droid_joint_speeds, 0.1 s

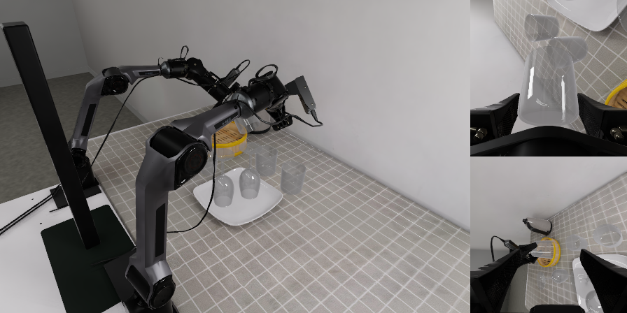R joints 7 101 -103 41 49 13, 485 -123 326, 63 58 -52, -1 -66 -75, 98. L joints -13 119 -111 -39 49 -27, 527 87 219, 49 -60 -63, -28 57 -77, 76. Camera -98 -715 684, 50 67 -54, 80 -60 1

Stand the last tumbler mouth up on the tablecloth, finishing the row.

[-0.06, -0.14, 0.28, 0.54, -0.05, -0.05, 0.01, -0.05, -0.01, 0.02, -0.46, 0.00, -0.30, 0.29]
